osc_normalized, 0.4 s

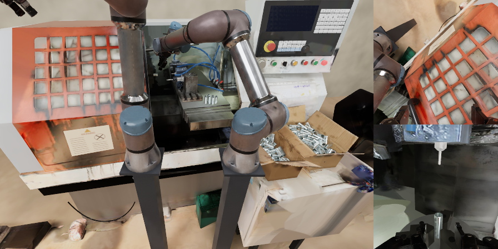R 749 226 375, 26 44 -86, -91 -20 -37, 44. L 121 545 713, 41 -26 -87, 53 85 0, 88. Camera -564 13 732, 84 1 -55, 1 -100 0

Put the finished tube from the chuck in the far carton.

[0.049, 0.078, -0.148, 0.000, 0.000, 0.000, -0.01, 0.001, -0.002, 0.000, 0.000, 0.000, 0.000, -1.00]
